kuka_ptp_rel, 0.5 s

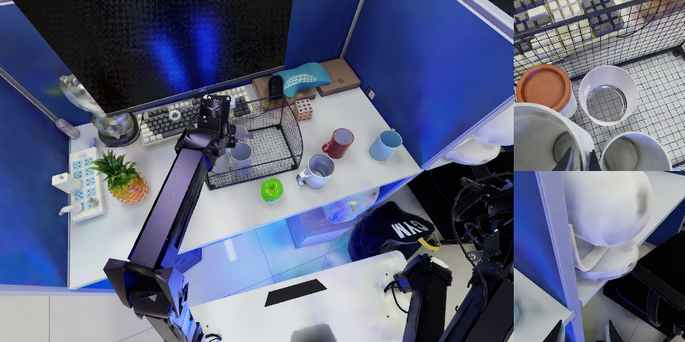R joints -53 24 41 -34 -6 -1, 160 -471 278, 65 -70 -31, -73 -68 1, 24. L joints -25 109 102 -39 -6 -5, 490 108 204, 64 -18 -75, -28 -96 -1, 8. Camera 67 120 773, 44 -11 -89, -24 -97 0

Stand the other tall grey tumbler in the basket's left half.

R: GRIP(23.5)
L: PTP_REL {A1 0.02, A2 -0.05, A3 -1.78, A4 1.72, A5 0.00, A6 0.00}
L: GRIP(0.0)
